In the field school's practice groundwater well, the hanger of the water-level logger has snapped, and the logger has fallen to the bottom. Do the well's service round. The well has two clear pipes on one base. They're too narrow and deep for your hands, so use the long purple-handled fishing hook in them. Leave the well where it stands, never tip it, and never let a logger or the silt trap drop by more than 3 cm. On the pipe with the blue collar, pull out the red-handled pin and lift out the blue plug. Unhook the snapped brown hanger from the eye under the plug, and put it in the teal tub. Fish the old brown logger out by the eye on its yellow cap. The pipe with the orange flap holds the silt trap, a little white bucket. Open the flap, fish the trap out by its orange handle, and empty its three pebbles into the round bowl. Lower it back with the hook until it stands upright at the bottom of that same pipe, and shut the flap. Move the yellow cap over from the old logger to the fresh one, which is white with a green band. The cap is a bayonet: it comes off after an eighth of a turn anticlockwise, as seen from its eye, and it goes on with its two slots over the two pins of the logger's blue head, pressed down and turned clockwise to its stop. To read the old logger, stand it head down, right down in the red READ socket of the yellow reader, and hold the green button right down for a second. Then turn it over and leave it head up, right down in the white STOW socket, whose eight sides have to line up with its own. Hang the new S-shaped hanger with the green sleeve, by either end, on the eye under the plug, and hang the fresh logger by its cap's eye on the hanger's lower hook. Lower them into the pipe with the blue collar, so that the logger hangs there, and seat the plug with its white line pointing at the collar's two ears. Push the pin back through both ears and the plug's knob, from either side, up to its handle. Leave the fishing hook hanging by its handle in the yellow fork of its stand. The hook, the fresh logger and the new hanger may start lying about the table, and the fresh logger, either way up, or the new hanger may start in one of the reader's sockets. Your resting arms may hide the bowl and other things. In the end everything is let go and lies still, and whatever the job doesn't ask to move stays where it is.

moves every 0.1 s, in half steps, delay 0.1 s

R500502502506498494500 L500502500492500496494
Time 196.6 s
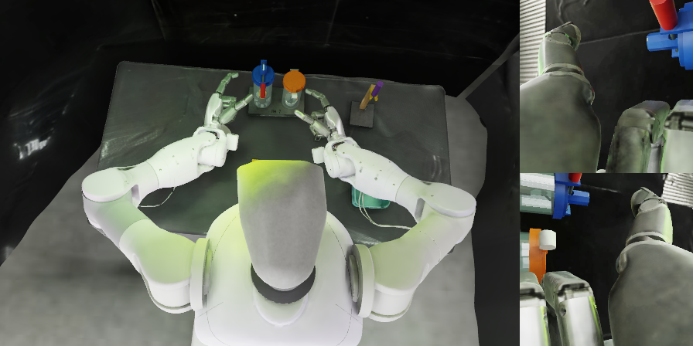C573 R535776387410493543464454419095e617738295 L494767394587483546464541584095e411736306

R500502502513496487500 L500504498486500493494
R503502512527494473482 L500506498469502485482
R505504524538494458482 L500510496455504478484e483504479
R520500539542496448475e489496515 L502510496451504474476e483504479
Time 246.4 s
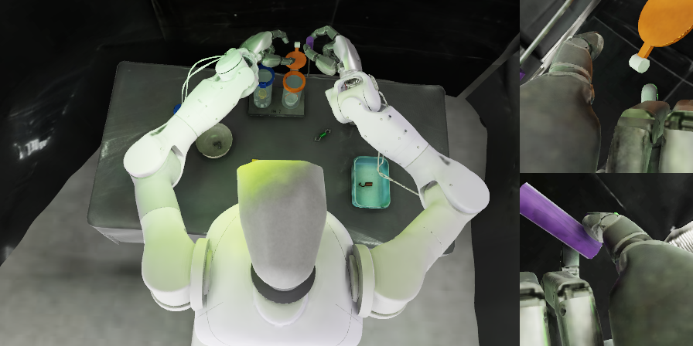C573 R539726409425537555442506418016e617725302 L527754420575565514474509596058e440731326

R508494498500502494490e508476500 L508498510
R504496500 L506498502
hold
hold
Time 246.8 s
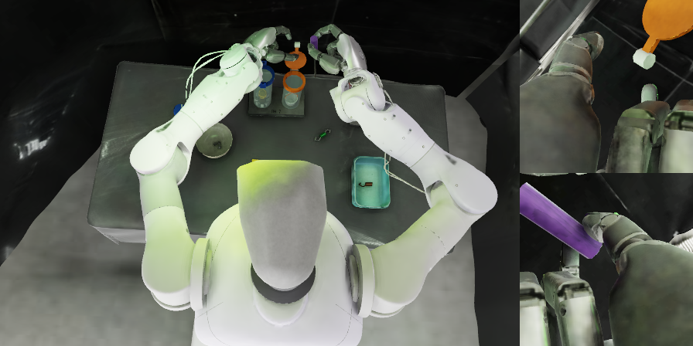C573 R540725408427539556442507419016e619721301 L528754422575565514474509596058e444730327

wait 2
L512510501500500504500
L522520503
L530526503
L532528504
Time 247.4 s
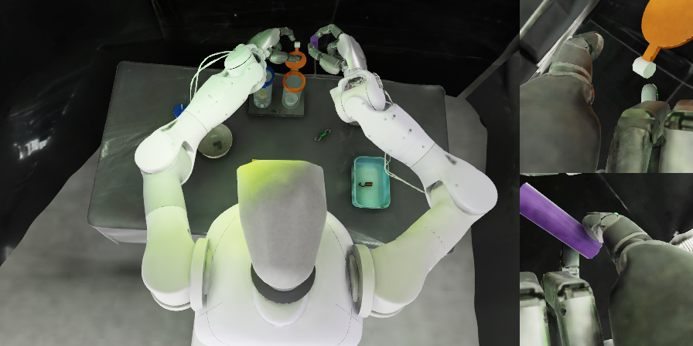C573 R540725408427539556442507419016e619721301 L531758422573566514474508596058e446730327

L521512487500500498500
L509496470500500494500
L498490450499494484500
L497490430497492478500
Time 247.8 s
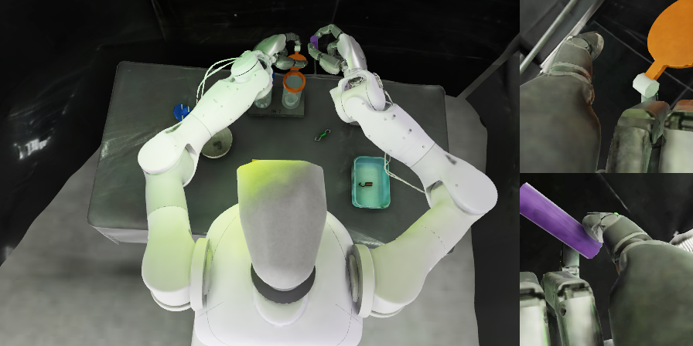C573 R540725408427539556442507419016e619721301 L535757416577562515474510596058e444733325

L492506422497492476500e431522471
L492514418497492474500e436520467
L490532424495494474500
L493548430495494474500
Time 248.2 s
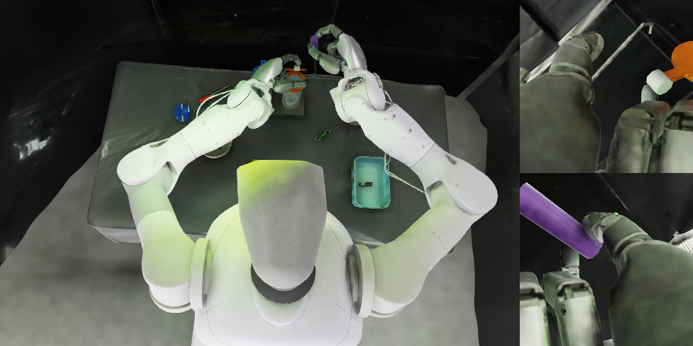C573 R540725408427539556442507419016e619721301 L534760398587546518472517594058e432741318

L495560440495494474500
L496564452497494474500
L496556468497496480500e497530476
L499544482497496486500e501520486
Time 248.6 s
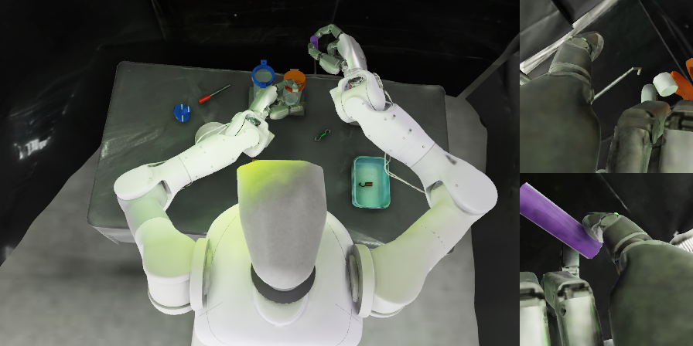C573 R540725408427539556442507419016e619721301 L534771389593532520472524593058e428749311

L498526494498496490500
L500520494498500494500
L500508498
hold
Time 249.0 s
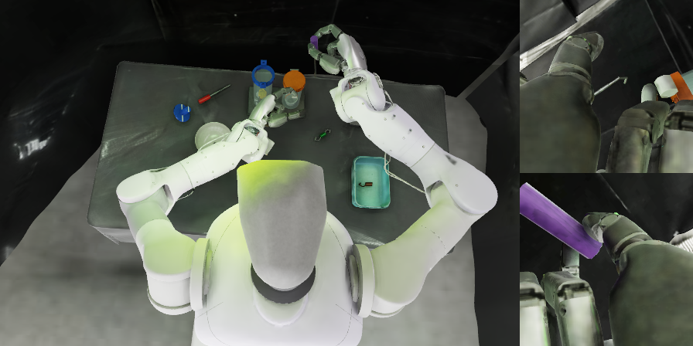C573 R540725408427539556442507419016e619721302 L533776387594526521472526592058e429752309

hold
hold
R486500501 L494490500
R474498501500498502490 L490478498498498498500
R446492505500496508490 L468464498502504504500
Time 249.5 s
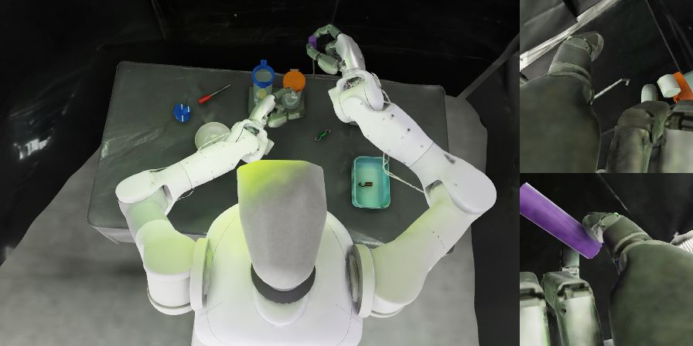C573 R537725408426539555442507419016e616721304 L533774386594525521472528592058e426750309

R420488506501496512490 L450454496504512510500
R406488504501494514490e452488546 L422448496509524520488
R402486507501492514490e446484547 L401446491513534529488
R416486506501494512490 L398448495515534529491
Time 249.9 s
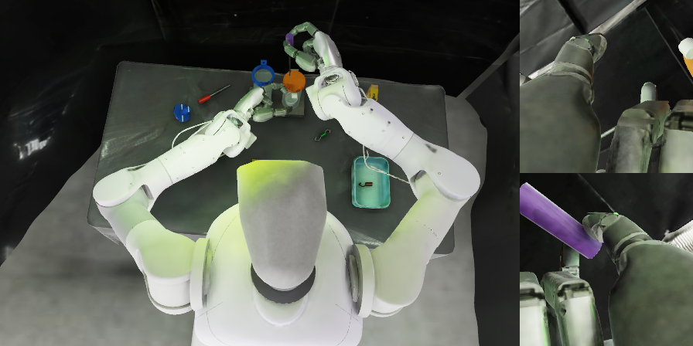C573 R521723410421533553445501417016e609721310 L521765384593535508484521597051e416742307

R430492503500494510490 L406450494515532527500
R456496502500496506490 L424458494511524522500
R474496501e485480513 L440466497509518518500
R490496502e494474508 L462480498507514512500
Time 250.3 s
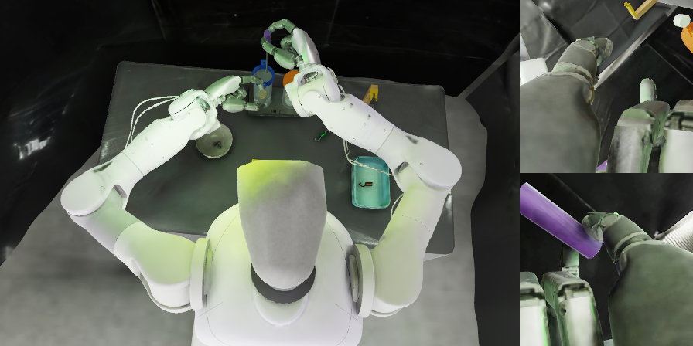C573 R508722411418528550448498415016e601721316 L501755383584553491505510599044e405730302

R498496500 L476486499504508506500
L490494498
hold
hold
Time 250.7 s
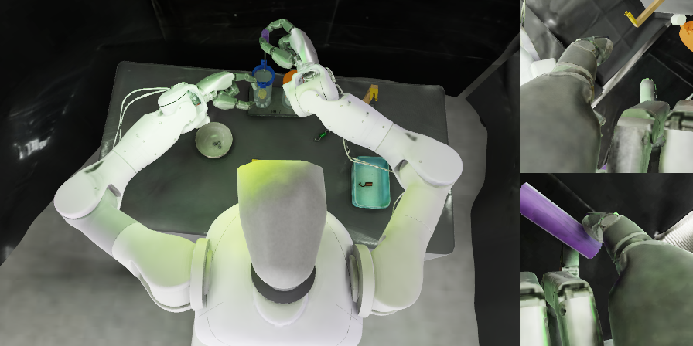C573 R508721411418528550448498415016e601719316 L498753383583555489508508599044e404728301

hold
R500514500500502504490
R500528502
R498550500
R500564498
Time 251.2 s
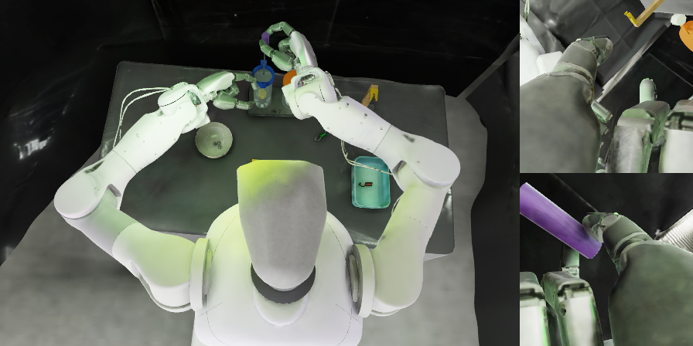C573 R508727411418526550447498415016e600722316 L498753383582555489508508599044e404727301

R500580494
R500588492e494534494
R498582494
R498568498
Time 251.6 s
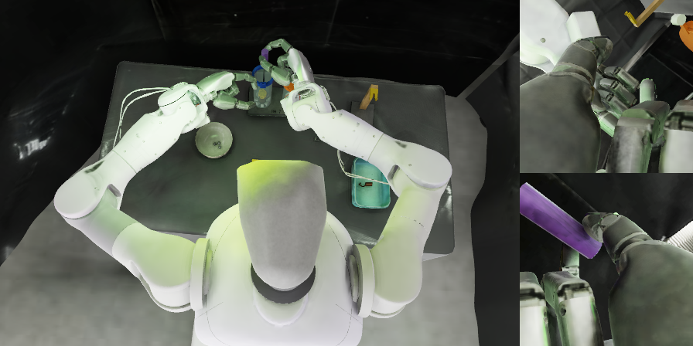C573 R508745410418526550447498415016e599729315 L498753383582556489508508599044e404727301

R498558500
R500552500
R500536498
R498524498
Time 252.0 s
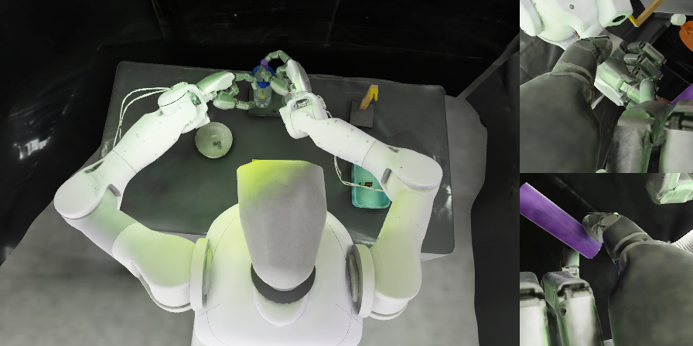C573 R508755409418526550447497415016e597734314 L498753383582556489508508599044e404727301

R498510500e496518494
Re498514494
R500502504
R500500510
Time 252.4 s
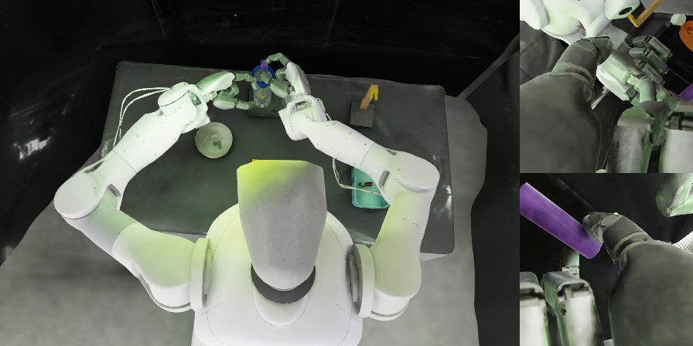C573 R508757410418526551447498415016e596737313 L498753383582556489508508599044e404727301

R501500512
R499500512
R498500510
R496498508
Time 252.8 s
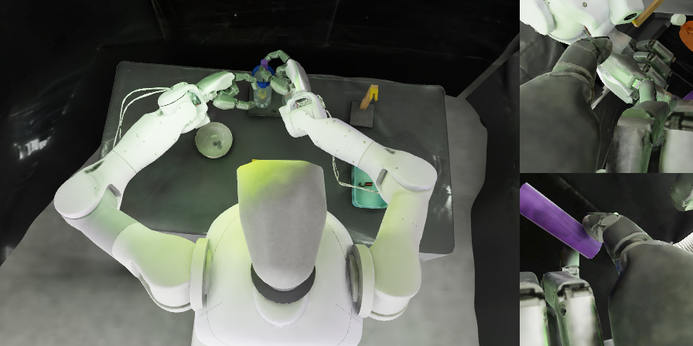C573 R508757412418526551447498415016e595737314 L498753383582556489508508599043e404727301

R498490506e496508498
R498484502e500506496
R500482498
R500476500
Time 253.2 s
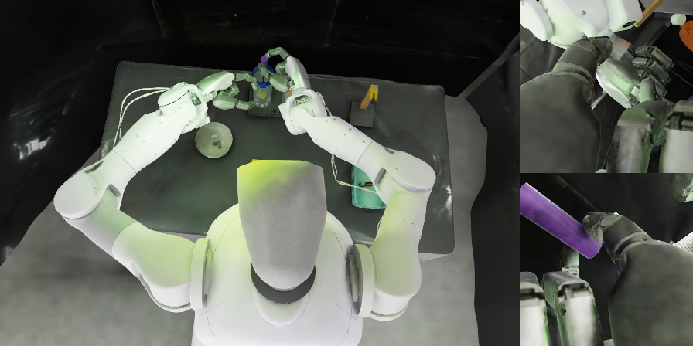C573 R507754413418526550447497415016e595737314 L498753383582556489508508599043e404727301

R500464500
R500456500
R502448500
R500442500
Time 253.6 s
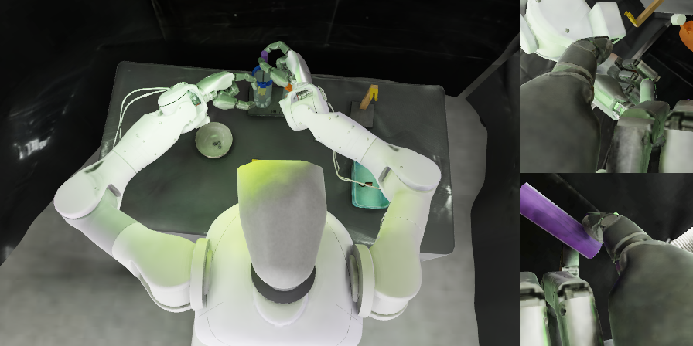C573 R507746413418526550447497415016e596734315 L498753383582556489508508599043e404727301

R500434500
R500428500
R502428500
R502428500
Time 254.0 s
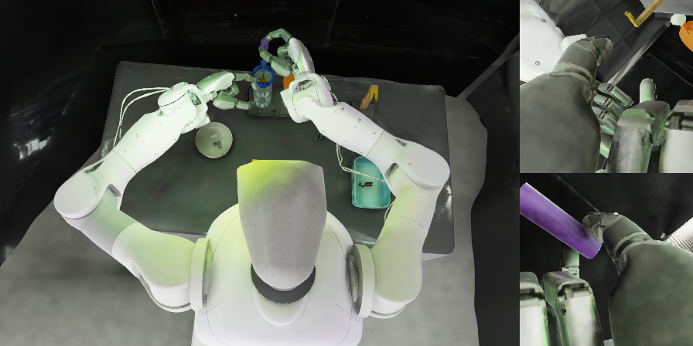C573 R508730413418526550447498415016e598726316 L498753383582556489508508599043e404727301

R502428500
R500426500e506444508
R500426500e504438508
R502422500
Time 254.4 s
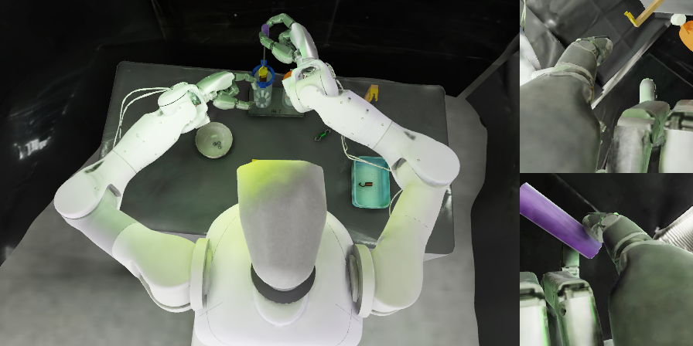C573 R508717413418526550447497415016e600718317 L498753383582556489508508599043e404727301

R500434500500498500490
R500440498
R500454494500488500490e508458496
R498462492500478500490e512462493
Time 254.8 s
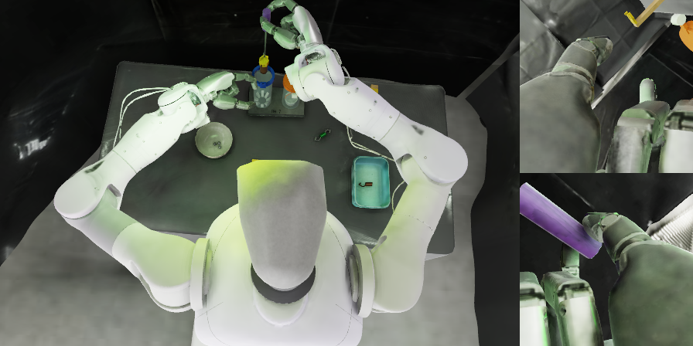C573 R507702412415526546451497413016e601710317 L498753383582556489508508599043e404727301

R503472486502466500490
R505484478500456500490
R513490471500446500490 L492496506502502504500
R514488465500438500490 L484492511504504506500
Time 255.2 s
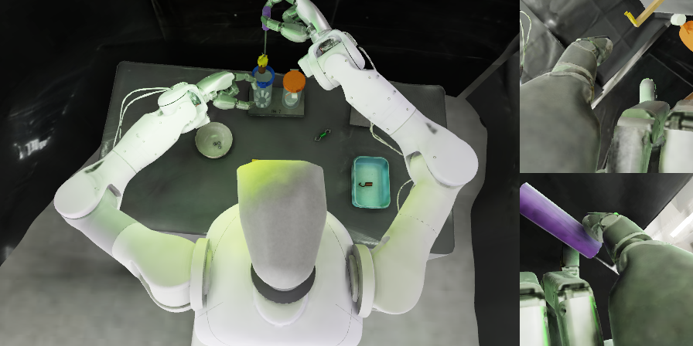C573 R508698407405526516483498402016e602707316 L498753383582557489508508599043e404727302

R514494463500442500490 L481474529507514512500
R510496459500444500490 L480458545509522520500
R506500466500452500490 L509452556511530522500
R501502470500462500490 L533458561511536523500
